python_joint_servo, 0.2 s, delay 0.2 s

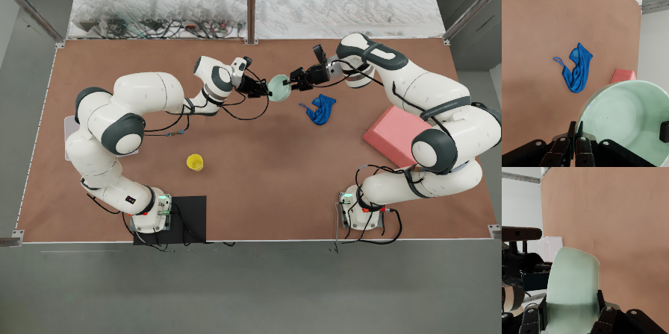R joints 7 -3 15 -131 75 123 -28, 455 -142 315, -2 85 -53, 1 -53 -85, 52. L joints -30 20 -20 -111 -76 151 15, 450 -67 259, 2 -81 -58, 1 -58 81, 4. Camera -165 30 1238, 27 -1 -96, -1 -100 0
right.servo_j([0.118, -0.059, 0.267, -2.293, 1.315, 2.152, -0.484])
right.gripper.move(0.052)
left.servo_j([-0.519, 0.341, -0.350, -1.939, -1.328, 2.639, 0.270])
left.gripper.move(0.004)

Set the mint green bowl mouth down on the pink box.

right.servo_j([0.119, -0.054, 0.268, -2.290, 1.308, 2.158, -0.482])
right.gripper.move(0.012)
left.servo_j([-0.516, 0.344, -0.352, -1.935, -1.340, 2.635, 0.282])
left.gripper.move(0.034)
